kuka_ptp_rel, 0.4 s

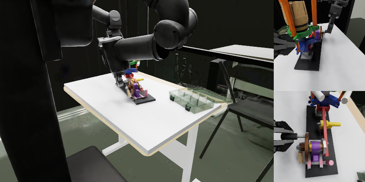R joints 148 -142 -73 -123 -97 -32 -63, 183 3 91, 34 30 -89, -22 -90 -38, 17. L joints 116 125 91 -78 -77 -62 26, 344 193 161, -18 -75 -64, 15 63 -77, 0. Camera -279 -695 402, 59 71 -40, 77 -64 0

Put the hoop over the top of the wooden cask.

R: PTP_REL {A1 1.28, A2 1.04, A3 0.20, A4 -0.65, A5 1.46, A6 -1.85, A7 -0.21}
R: GRIP(0.0)
L: PTP_REL {A1 -0.30, A2 2.26, A3 0.06, A4 0.75, A5 -1.14, A6 -0.57, A7 0.50}
